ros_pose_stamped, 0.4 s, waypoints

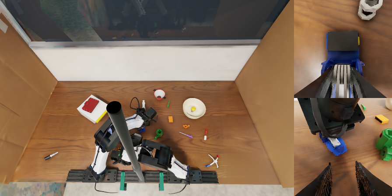R 224 24 60, 84 -30 -46, -31 -95 5, 38. L 356 18 24, 42 16 -89, 18 -98 -9, 20. Camera -91 -44 1017, 55 2 -83, 1 -100 -1
right_pose: {position: {x: 0.2239, y: 0.0236, z: 0.0599}, orientation: {x: 0.845, y: -0.123, z: 0.511, w: 0.102}}
right_gripper: {position: 0.0376}
left_pose: {position: {x: 0.3563, y: 0.0179, z: 0.0243}, orientation: {x: -0.970, y: -0.081, z: -0.222, w: 0.062}}
left_gripper: {position: 0.0200}

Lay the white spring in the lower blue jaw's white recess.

right_pose: {position: {x: 0.2240, y: 0.0236, z: 0.0599}, orientation: {x: 0.845, y: -0.122, z: 0.510, w: 0.103}}
left_pose: {position: {x: 0.3578, y: 0.0178, z: 0.0271}, orientation: {x: -0.969, y: -0.078, z: -0.228, w: 0.061}}
left_gripper: {position: 0.0000}
